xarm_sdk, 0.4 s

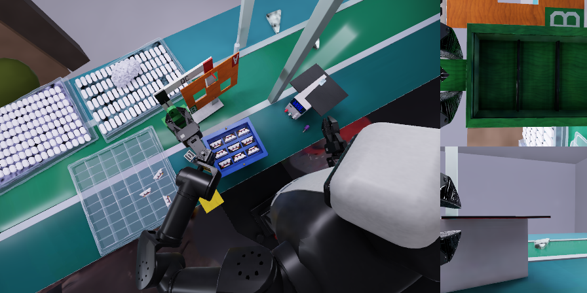R 196 -393 136, 91 -40 -3, -3 0 -100, 27. L 559 209 261, 96 7 -28, -7 100 0, 38. Camera 227 192 927, 16 -10 -98, -53 -85 0
right.set_servo_cartesian([196.4, -392.9, 135.7, -91.6, -0.5, -113.9])
right.set_gripper_position(253)
left.set_servo_cartesian([558.8, 208.5, 260.9, 180.0, 73.8, -175.7])
left.set_gripper_position(348)

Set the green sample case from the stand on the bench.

right.set_servo_cartesian([196.3, -392.9, 135.6, -91.5, -0.4, -113.9])
right.set_gripper_position(256)
left.set_servo_cartesian([552.2, 208.5, 264.6, 180.2, 74.2, -175.5])
left.set_gripper_position(0)
